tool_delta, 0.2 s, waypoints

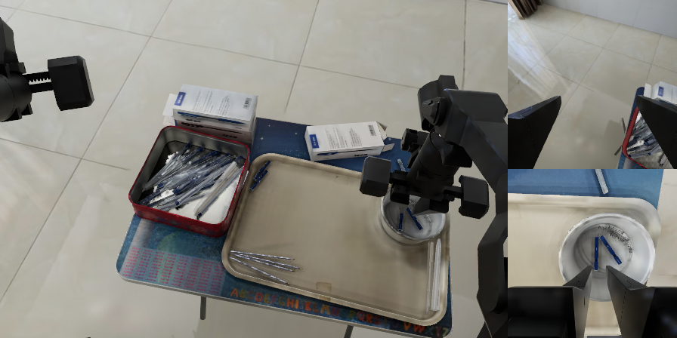R 261 666 351, -1 100 -2, 97 0 -25, 16. L -307 447 419, -18 66 73, 97 2 22, 86. Camera 719, 0 84 54, 100 0 0

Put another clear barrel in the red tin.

R462524480501501500501 L500500500
